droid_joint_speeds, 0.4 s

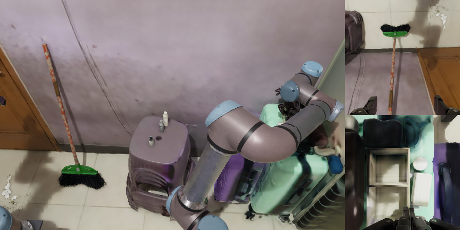R joints 44 -65 78 -102 -90 -45, 554 -782 713, 0 0 -100, 1 100 0, 3. L joints 71 -127 111 -103 -81 -14, 375 454 953, 52 -2 -85, 2 100 0, 88. Camera -296 -270 1717, 64 3 -77, 5 -100 0

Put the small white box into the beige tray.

[0.00, 0.12, -0.16, 0.05, 0.00, 0.00, 1.00, 0.00, 0.00, 0.00, 0.00, 0.00, 0.00, 0.00]
